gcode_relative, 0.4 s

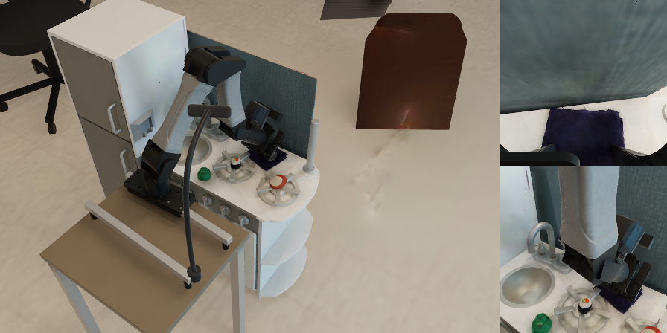R 397 -107 18, 71 -13 -70, -18 -98 0, 73. Camera -579 -632 1077, 60 36 -71, 51 -86 0

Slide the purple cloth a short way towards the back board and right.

G91 G1 X-1.4 Y0.0 Z-3.0 A-0.1 B-0.3 C-0.2 S73.3
